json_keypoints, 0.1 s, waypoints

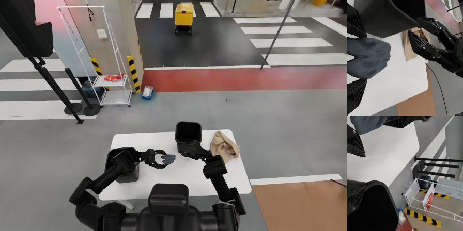R 498 -86 269, 58 63 -51, 77 -63 10, 52. L 417 30 233, 13 -83 -55, -99 -6 -16, 71. Camera -51 -27 1299, 64 0 -77, -1 -100 -2
{"right": {"points": [427.8, -162.2, 330.5, 469.6, -63.6, 265.3, 525.6, -109.0, 272.8]}, "left": {"points": [400.5, 128.8, 299.0, 371.7, 27.1, 226.1, 461.6, 32.2, 240.6]}}

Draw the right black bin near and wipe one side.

{"right": {"points": [451.9, -177.1, 334.2, 516.7, -90.2, 272.0, 558.1, -146.3, 275.9]}, "left": {"points": [391.1, 118.1, 310.4, 384.5, 25.2, 230.6, 434.8, 31.2, 235.6]}}
